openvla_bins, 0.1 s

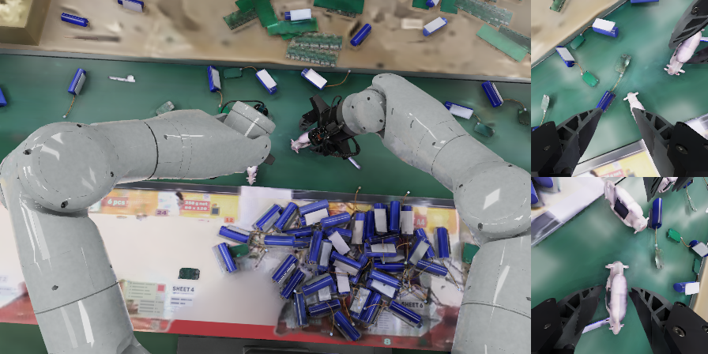R 102 -91 1103, -47 18 86, -49 -87 -8, 46. L -53 -72 1049, -4 -3 100, 84 54 5, 46. Camera 1037, 0 -32 -95

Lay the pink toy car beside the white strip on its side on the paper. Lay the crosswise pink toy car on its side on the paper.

128 128 128 128 128 128 149 135 131 125 133 117 112 167
